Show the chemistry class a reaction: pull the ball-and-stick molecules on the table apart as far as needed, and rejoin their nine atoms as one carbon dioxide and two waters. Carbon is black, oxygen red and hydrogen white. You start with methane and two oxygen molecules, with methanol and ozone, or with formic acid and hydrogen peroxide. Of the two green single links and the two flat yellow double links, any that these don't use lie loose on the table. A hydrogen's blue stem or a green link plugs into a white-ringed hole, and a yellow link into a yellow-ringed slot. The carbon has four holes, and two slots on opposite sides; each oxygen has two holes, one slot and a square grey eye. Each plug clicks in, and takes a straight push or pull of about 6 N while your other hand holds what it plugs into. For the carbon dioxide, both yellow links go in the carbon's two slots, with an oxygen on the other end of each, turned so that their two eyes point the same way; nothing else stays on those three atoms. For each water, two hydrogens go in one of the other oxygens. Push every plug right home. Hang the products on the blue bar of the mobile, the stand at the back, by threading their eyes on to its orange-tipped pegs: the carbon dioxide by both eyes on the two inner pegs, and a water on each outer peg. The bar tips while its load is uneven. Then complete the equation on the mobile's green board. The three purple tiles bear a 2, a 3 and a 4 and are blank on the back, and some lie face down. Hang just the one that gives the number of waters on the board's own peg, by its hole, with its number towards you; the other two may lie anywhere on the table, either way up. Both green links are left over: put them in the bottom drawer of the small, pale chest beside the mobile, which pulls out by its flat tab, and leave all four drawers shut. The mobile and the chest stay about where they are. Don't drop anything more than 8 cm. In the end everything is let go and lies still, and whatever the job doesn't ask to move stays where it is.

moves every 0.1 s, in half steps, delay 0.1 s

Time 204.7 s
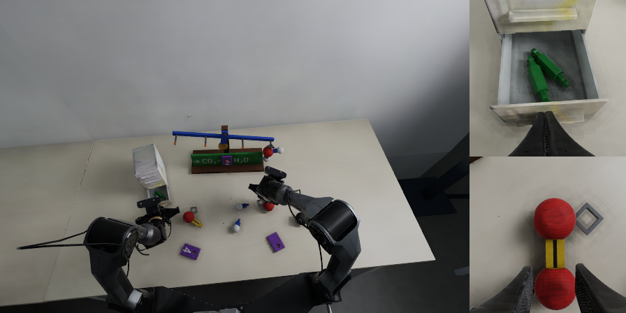C556 R529733355511595529591503458035 L416743351474566571595502533000

L489500563
L489500565
L489500561
L490500555
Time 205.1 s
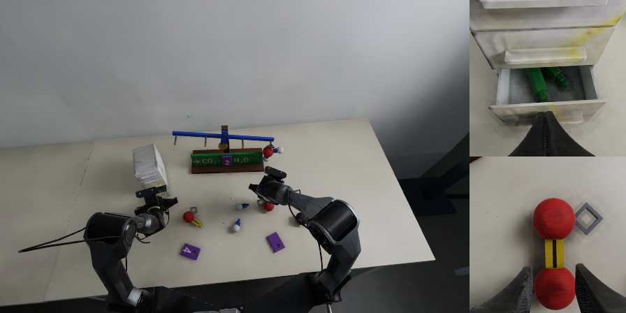C556 R529733354511595529591502458035 L412743363474565571594501533000

L493500544
L498500532
L500500524
L501500516
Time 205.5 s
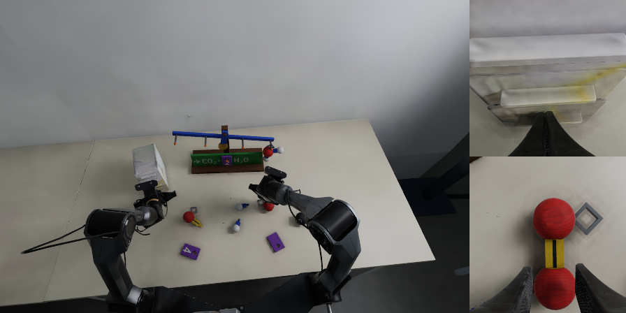C556 R529733354511595529591502458035 L411743368474566571594501533000

L503500512
L505500512
L505500510
L508502505
L508502499
L509502493
L509502489
L511502483
L511496485
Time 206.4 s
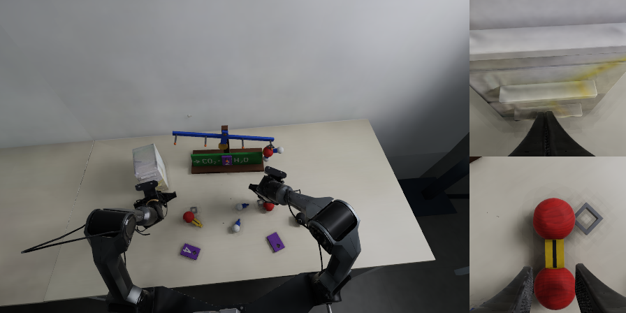C556 R529733354511595529591502458035 L411744366475567570595503532000

L509492493
L506486502
L504486506
L504486506
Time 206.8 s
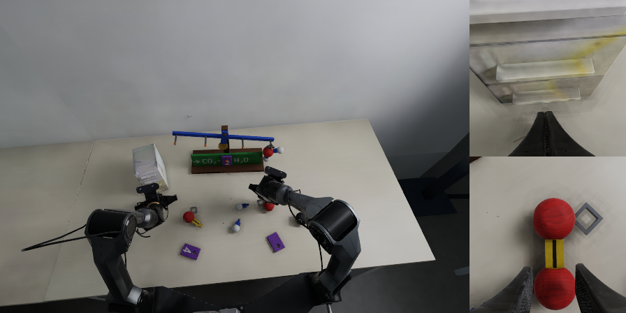C556 R529733354511595529591502458035 L412745364475568569595503531000

L504486506
L504486506
L504488506
L502494504
L502496502
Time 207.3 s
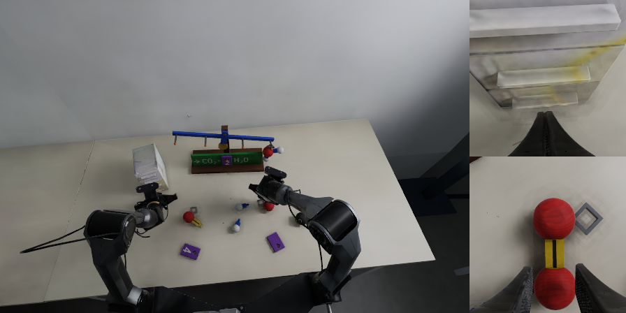C556 R529733354511595529591502458035 L412744365476567570595502531000

hold
hold
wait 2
R504516506
R507528511
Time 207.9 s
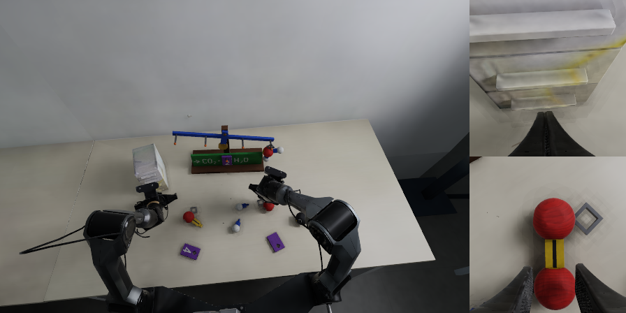C556 R529733354511595529591502458035 L412743365476567571595502531000

R507536513500502500500
R503528510
R502524506
R504522504
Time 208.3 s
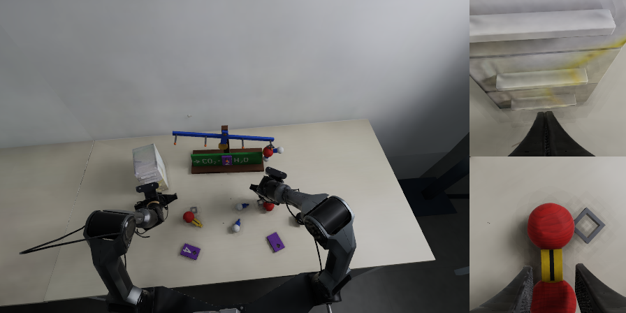C556 R531737356513595528590500457035 L412743365476567571595502531000

R504522504
R504524504
R504520502500500500500
R502520502
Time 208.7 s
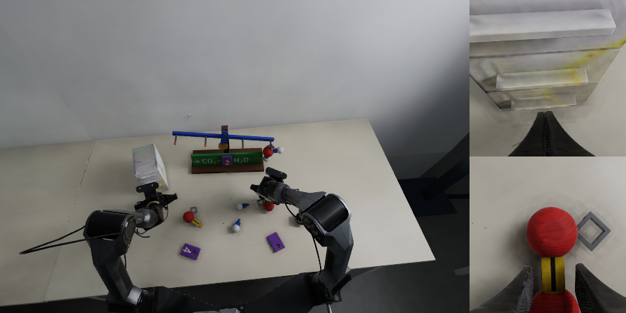C556 R531740358513595529590501457035 L412743365476567571595502531000

R502520500
R502516500
R500510498
R500508496
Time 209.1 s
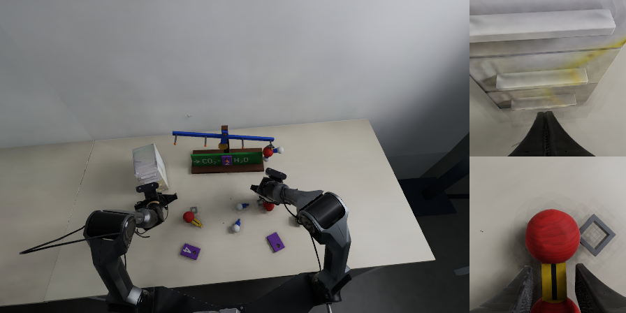C556 R531742358514595529590500457035 L412743365476567571595502531000

R500506496
R500506496
R500506496
R500506496
R500504498
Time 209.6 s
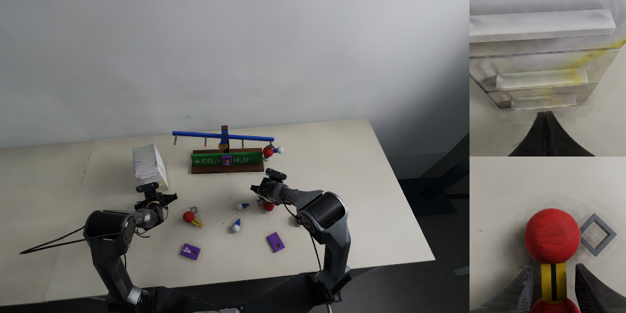C556 R531742358513595529590501457035 L412743365476567571595502531000

hold
hold
R500500500500500500466
R502500500500500500466
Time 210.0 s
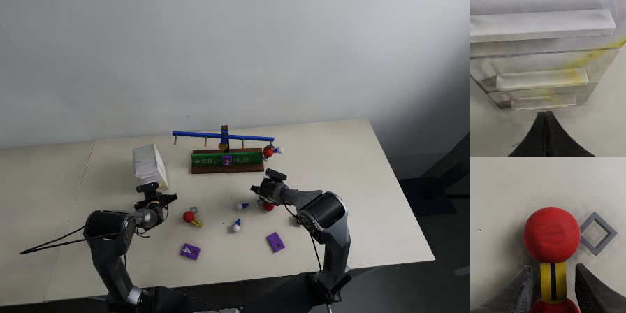C556 R531743358513595529590501457027 L412743365476567571595502531000

R502500500500500500481
R500500500500500500482
R500500500500500500482
R500500500500500500482
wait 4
R500484500 L507494490
R500468500 L512488479502502500500
R497458484492506505490 L536474473506510496540
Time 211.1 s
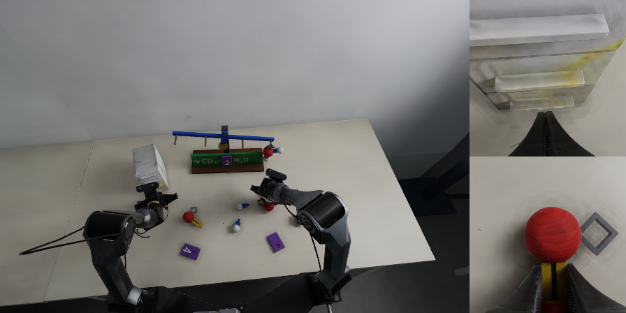C556 R532743358513595529590501457019 L413742365476566571595501530000

R492448471485512511490 L552466472513514493540
R492458477489510511490 L541472483510512495540
R484470469485510515490 L551470492513516493529
R477478462481512519490 L561466495515520489515
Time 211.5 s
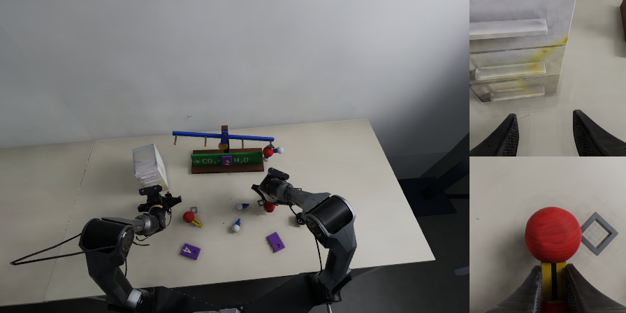C556 R531737353510597521588501452019 L421737361484563576597497523054

R475482460481514519490 L563468495515520487505
R467478455478514520490 L569466491515522485500
R461476455478512524490 L573466488515524485500
R463474459480510525490 L569468487513522487500
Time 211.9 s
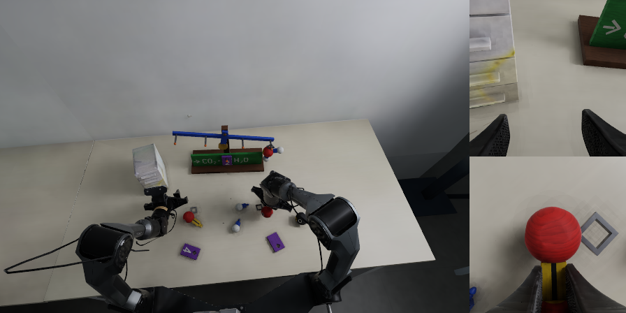C556 R528736345501600507583503445019 L432731360498556583599488510059

R457470461480510527490 L572468481513524485500
R453468458480508529490 L574468476511526483500
R453468462480508527490 L568472475509524483500
R447466464482506531490 L568472471507524483500
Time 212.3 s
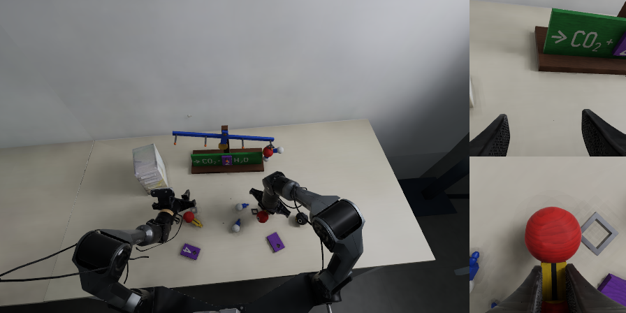C556 R523734339490600497580506440019 L443726358512551585598480498059

R443464463481506533490 L571472465507526483500
R446466468484506531490 L567474467507524485500
R444470468483506533490 L567474461505526482500
R442474469483506535490 L568474455503528482500
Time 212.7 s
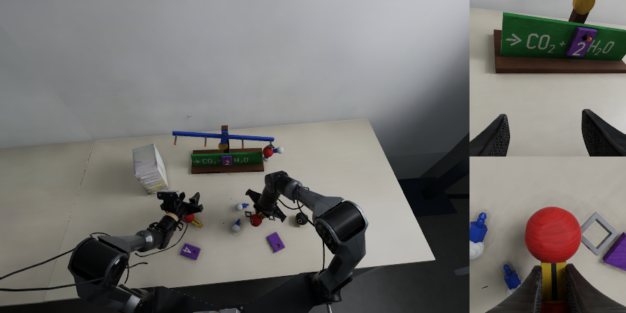C556 R516731334476596488576512436019 L454721353529546584594472483059

R446476472484504531490 L564478455501526482500
R444476474485506533490 L564480451501526482500
R442474473485508535490 L564480445499528482500
R446476478485508533490 L556480448499526484500
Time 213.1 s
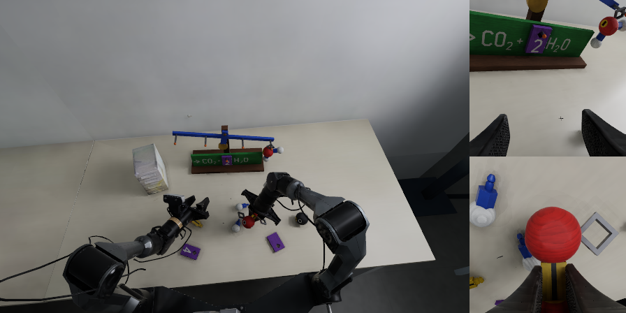C556 R508728330460590482570518431019 L465717346545541580588463470059

R445472486487508533490 L557482442497528484500
R444470492489510535490 L557482436497528484500
R448472492489510533490 L551484438495526486500
R454472496492510531490 L545488441495524488500
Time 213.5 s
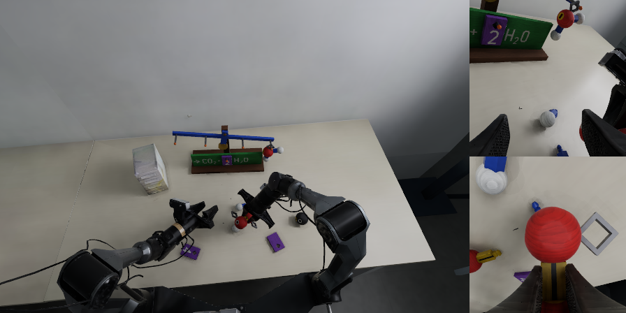C556 R500725328444581480563525426019 L474713337560537571579455458059

R458474501494510528490 L536490447495522488500
R463476505494510524490 L530492452495520490500
R469478506496510522490 L525494460495516492500
R473480506497508518490 L521496465496514494500
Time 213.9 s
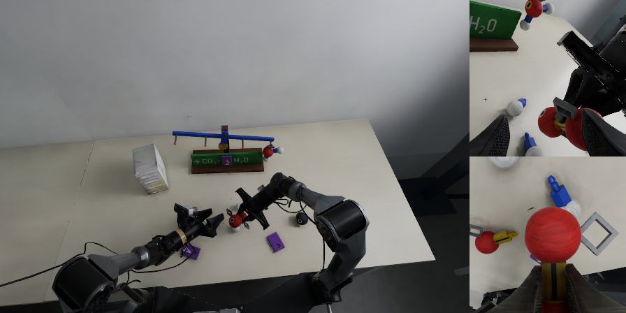C556 R495722328434572481555529422019 L480711328570535563570449450059

R480484504497506514490 L514498475496510496500
R482484505499504512490 L510498479498508496500
R484484505499504512490 L510500479498508496500
R484484505499504512490 L510500479498508496500
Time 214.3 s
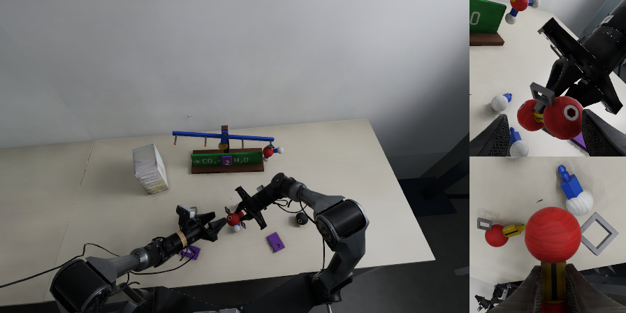C556 R493721329429568482550531420019 L482710325573534559567447447059

R482484505499504512490 L510500479496508496500
R482484505499504512490 L510498479496508496500
R486486503499504510490 L507500483496506498500
R488488503499504508490 L505500486
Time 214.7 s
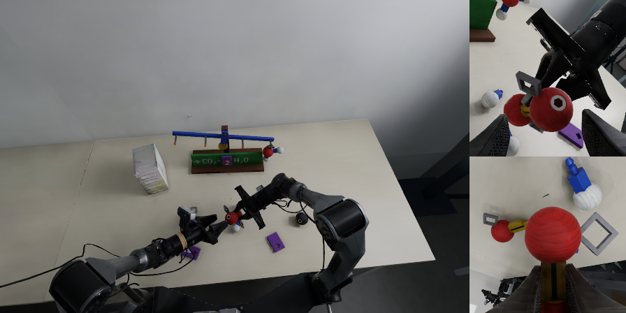C556 R491720330426565483547533418019 L484709322576533556563445446059

R490490503500502506490 L503502490
R492488503 L500504494
R492488501 L498508496
R492488501 L498508496
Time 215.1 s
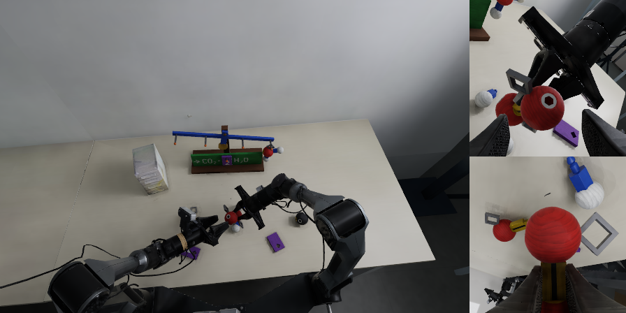C556 R491720330426565484546533418019 L485709321577532555562445445059

R492490501 L498506498
R494492502 L500504498
R496494500
R496494500
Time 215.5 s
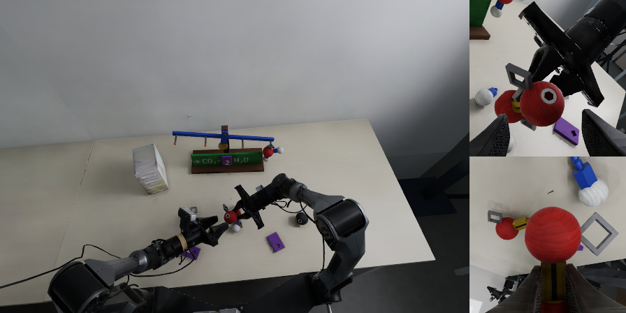C556 R491719330425564484545534417019 L485709321577533555562445445059

R498496500
R498496500
R498496500
hold
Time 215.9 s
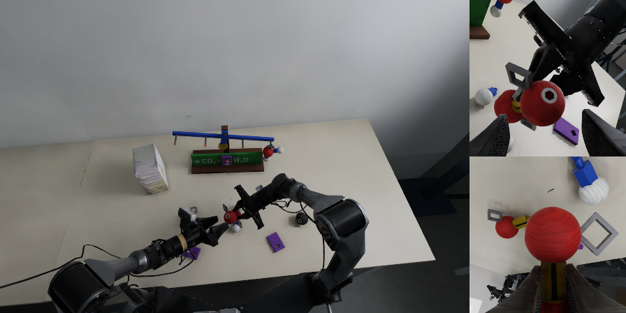C556 R491719330424563484546534418019 L485709321577533555562445445059

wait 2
L511508509
L521512516
L528508522502500496500
L528496526504500494500
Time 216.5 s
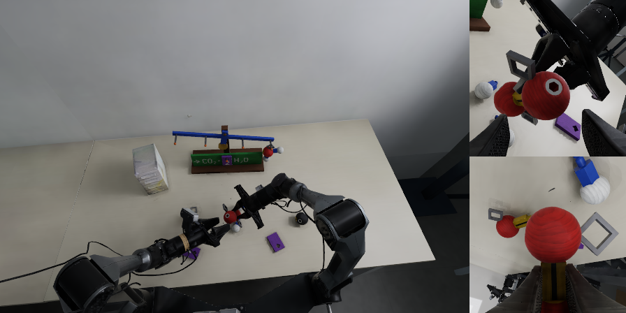C556 R490719330424563484546534418019 L486712321577536553563444446059

L524492524506500494500
L519490519506500494500
L517490517506498494500
L517490519504498496500
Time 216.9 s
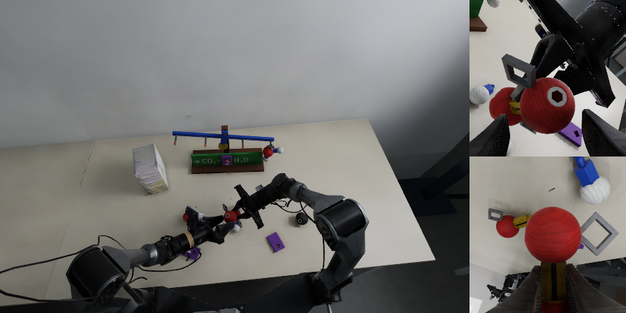C556 R490719330424563484546534418019 L489714323578535553562444446059

L519490519504498496500
L519492519504498496500
L513494515
L507492513
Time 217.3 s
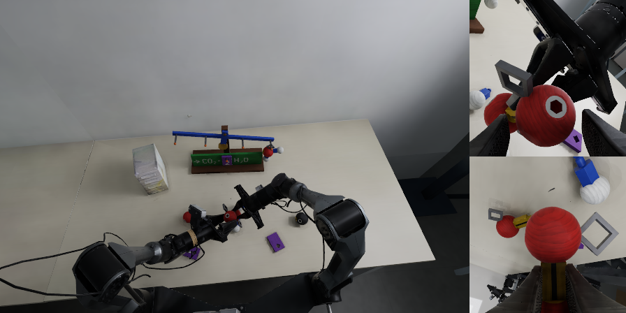C556 R490719330424563484545534418019 L492714325578534553562443446059

L503488510506500496500
L503488510506500496500
L503488510506500496500
L503488508
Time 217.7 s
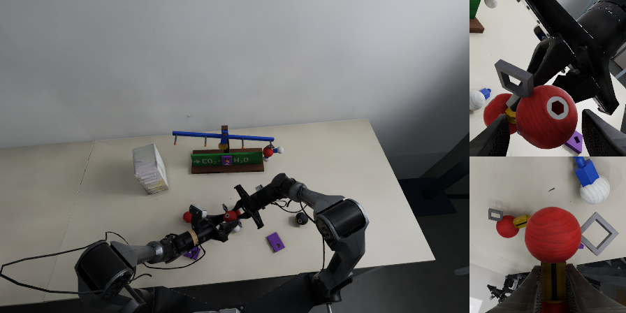C556 R490719330424563484545534418019 L492714325578534553562443445059

L503488508
L502492506
L500496504
hold
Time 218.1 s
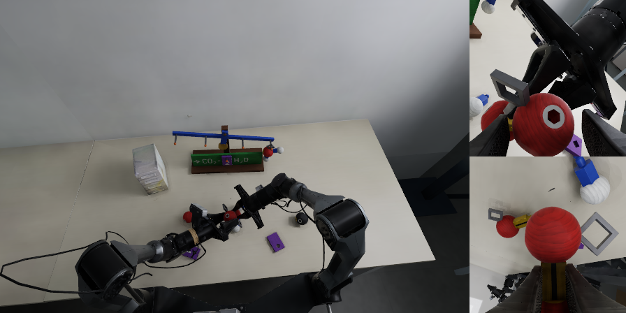C556 R490719330424563484545534418019 L493713326578532553561444444059

L500500502500498500460
L500500500498498500460
R505512508502504496490 L506482498502502494460
R511522515505506492490 L510468499507502490460
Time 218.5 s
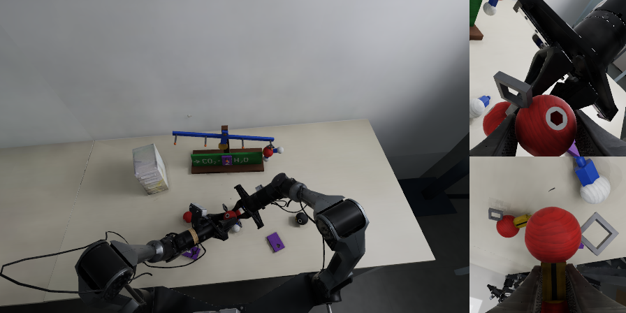C556 R490718330424563484545534418019 L492713326578532554561444444045

R515528519505506490490 L512458497509504489460
R516532523505508490490 L514452497511504487490
R518534523505508488490 L514444495511504485490
R520538524505508488490 L516440495513504483490
R520538524505508488490 L517440493513506483490
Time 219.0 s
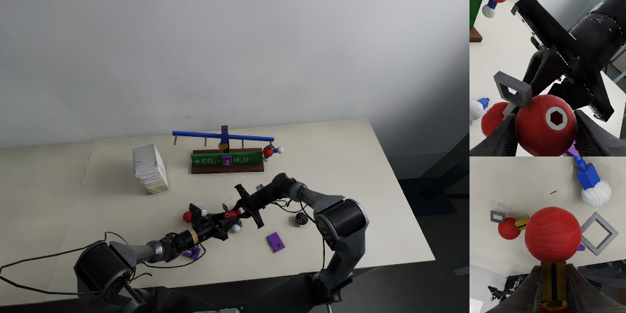C556 R491719332425565486545534417019 L493711326579530554560444443045

R517534515503506490490 L515448493511506485490
R515526509503504492490 L508468495505504490490
R515526507501502492490 L507474492502504494490
R516526505501502492490 L505474490502502494490
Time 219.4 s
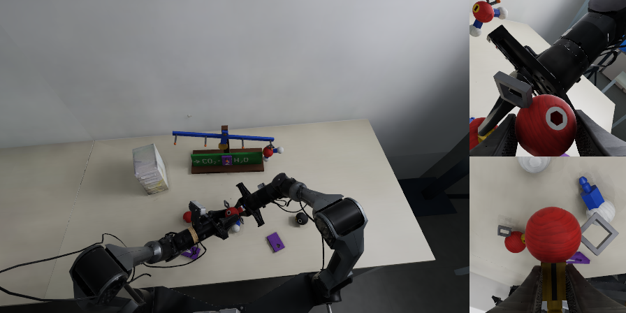C556 R492722334426567490543535417019 L494705326581522554556443440045

R514526503500502494490 L505480490
R512522503 L503488492
R512522501 L502492494
R512520501 L500492496
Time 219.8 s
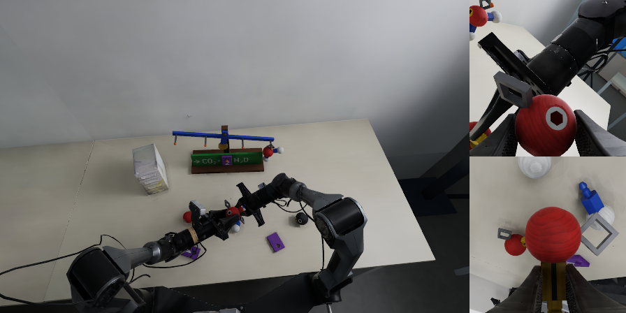C556 R492722335427568491543536417019 L495703325582520554554443438045

R512520501 L500494496
R510516501 L500494498
R506510500 L500496498
R502506500
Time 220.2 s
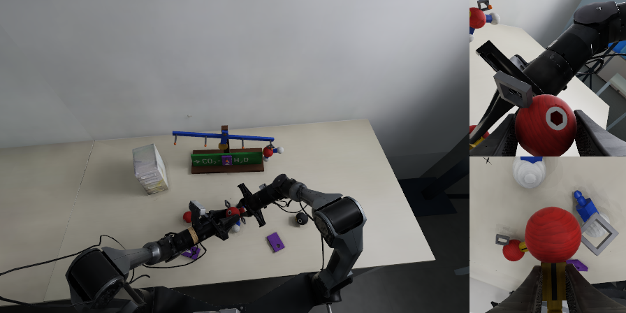C556 R494725335428569491543534417019 L495702325582519554554443438045

hold
hold
hold
hold
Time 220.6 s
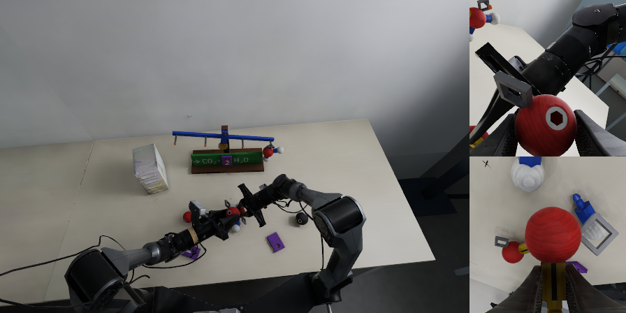C556 R494725335428569491543534417019 L495702325582519554554443438045

hold
R505504492500496494490 L490492497
R507508487503492490490 L482486497500502496490
R518518475506484480490 L461476487500502494490
R527524466510476473490 L443468480502504494490
R533524464512474469490 L434464467502506494490
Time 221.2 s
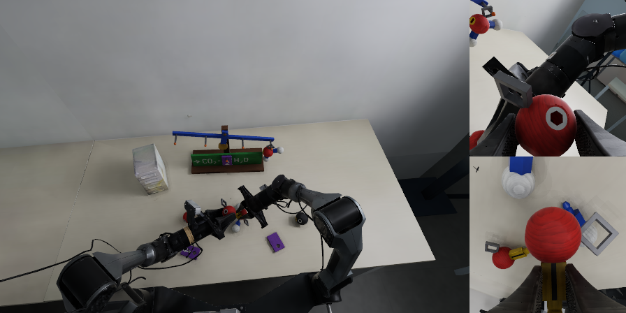C556 R496728333433574488550533420019 L491698325582517555553441439045

R535520467515472467490 L431468459502506496490
R526512480512480477490 L451482464502506498490
R527510486516482477490 L453494458
R531510488518480475490 L446500452500504502490
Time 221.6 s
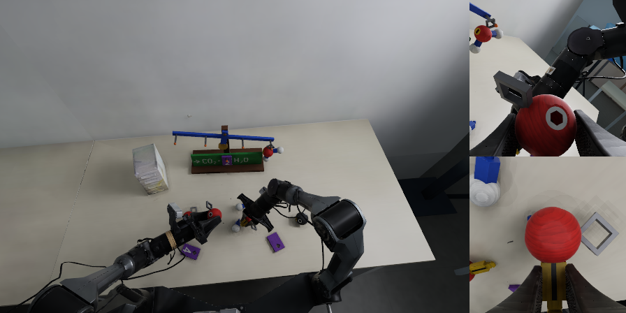C556 R501732328448584484566528430019 L480693320583514554551441438045

R525506492515484481490 L457502457
R528506496518482479490 L461512453498504506490
R530504500522478476490 L460520451497502508490
R534502507528474472490 L465522457497500508490
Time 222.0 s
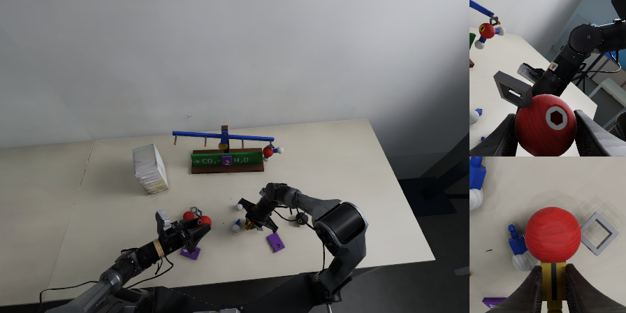C556 R506734326460591486576524440019 L472693313583516554552442437045

R537500513530474472490 L479524464495502508490
R533496519532474474490 L492514477
R530490524534474475490 L497508488
R522486530536474477490 L499506492
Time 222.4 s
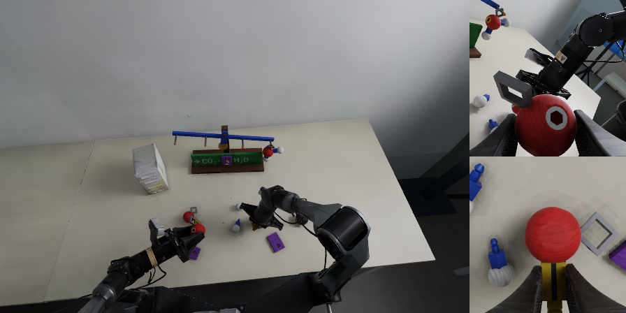C556 R514735327479598497589518458019 L468695309582519554554443439045

R517482535538474479490 L500506494
R502484546539474483490 L500504494
R492488556539474485490 L502504494
R473492562539472487490 L502502496
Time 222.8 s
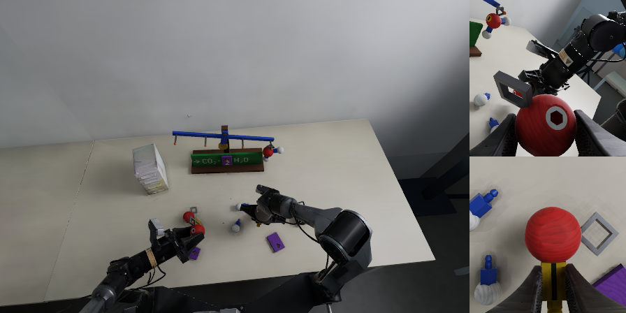C556 R517734332489599511595514473019 L468696308582519554554443439045

R461494565539470489490
R443492566539468493490
R433488563538466497490
R421486556536464499490
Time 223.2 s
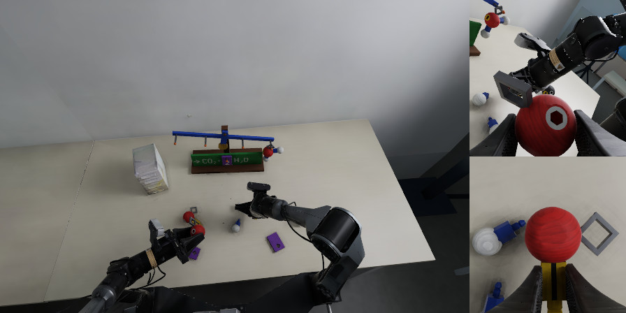C556 R513736342494596528599509492019 L468696308582519554554443438045

R416486550536462501490
R409486541532460502490
R403488533530458504490
R396488522528456504490
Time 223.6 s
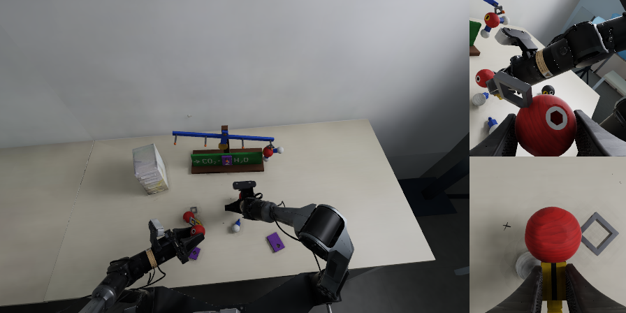C556 R501736350487589543598506518019 L468696308582519554554443438045

R393490512526456506490
R392492502524456506490
R398492494519458508490
R420490494515468507490
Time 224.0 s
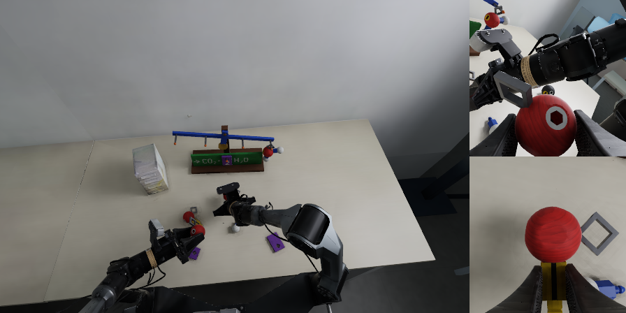C556 R488738351477584548592503539019 L468696308582519554554443438045

R433496491512474505490
R442500492510478505490
R446502492508480505490
R458506495506486506490 L498500502
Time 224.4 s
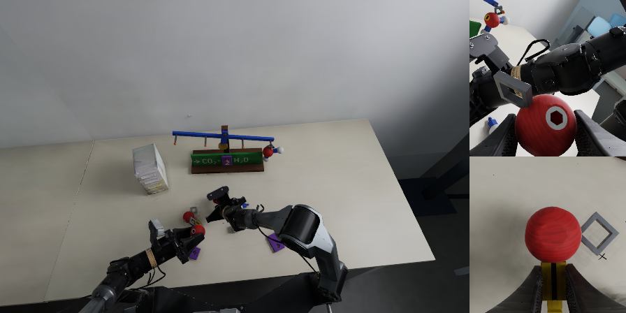C556 R479740349469582548585501552019 L468696308582519554554443438045

R470506498506492506490 L498500502
R476506500504496506490 L500498500
R482506501
R484504499
